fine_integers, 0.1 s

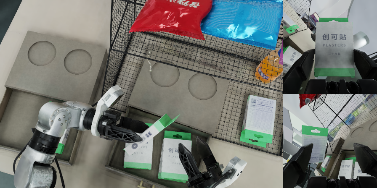R 259 -45 179, 76 65 11, 48 -43 -77, 81. L 255 63 196, -7 -99 14, -53 15 84, 71. Camera 73 16 934, 34 9 -94, 26 -97 0
25947,-4476,17869,-15908,1372,-12451,8132,25482,6307,19569,13760,-4495,4103,7136

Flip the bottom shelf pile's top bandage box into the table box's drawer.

27910,-7101,15725,-17716,932,-13133,8200,25107,9863,18708,15317,-4200,4588,6575
